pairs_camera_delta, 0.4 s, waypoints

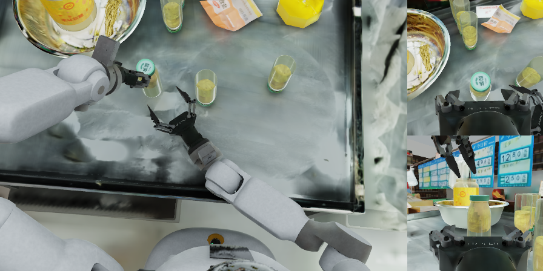R -119 -112 1226, -57 -79 21, 82 -56 14, 95. L -178 -171 1127, 21 -22 95, 91 41 -11, 82. Camera 1263, 0 -25 -97

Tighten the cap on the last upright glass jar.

R: position x=-6 y=-10 z=+2 rotation rx=+0.1 ry=+0.0 rz=-0.1 grip=-15 | L: position x=+3 y=-2 z=+8 grip=-13
